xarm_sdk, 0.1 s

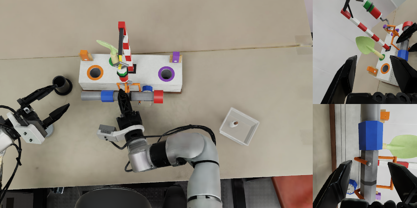R 350 43 89, 93 33 -12, 13 1 99, 56. L 305 174 223, 64 -76 -10, -54 -36 -76, 53. Camera 79 -54 924, 29 0 -96, 1 -100 0
right.set_servo_cartesian([350.3, 43.0, 89.0, 97.0, -1.8, 109.4])
right.set_gripper_position(557)
left.set_servo_cartesian([304.7, 173.8, 223.3, -97.5, -39.8, -134.9])
left.set_gripper_position(522)

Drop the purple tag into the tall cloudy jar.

right.set_servo_cartesian([344.5, 41.7, 90.3, 97.0, -1.8, 109.4])
right.set_gripper_position(564)
left.set_servo_cartesian([304.6, 173.7, 223.1, -97.5, -39.8, -134.9])
left.set_gripper_position(531)
